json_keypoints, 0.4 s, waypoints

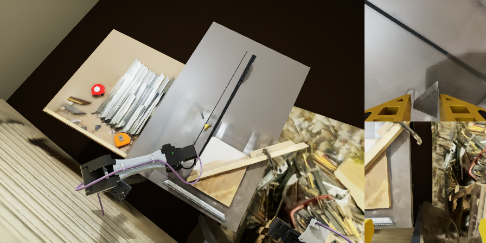R 273 -350 301, 44 0 -90, 3 -100 1, 93. L 253 102 40, 2 -4 -100, -80 -60 1, 21. Camera 225 40 1017, 21 14 -97, 55 -83 0
{"right": {"points": [220.2, -350.4, 409.4, 271.0, -293.6, 300.8, 274.5, -406.5, 302.1]}, "left": {"points": [250.7, 106.1, 159.9, 236.5, 89.3, 40.2, 269.6, 113.9, 39.9]}}

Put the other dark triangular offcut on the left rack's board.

{"right": {"points": [220.1, -350.4, 409.5, 270.9, -293.5, 301.0, 274.4, -406.5, 302.3]}, "left": {"points": [252.0, 105.2, 161.8, 242.9, 87.9, 41.8, 274.5, 111.5, 42.5]}}
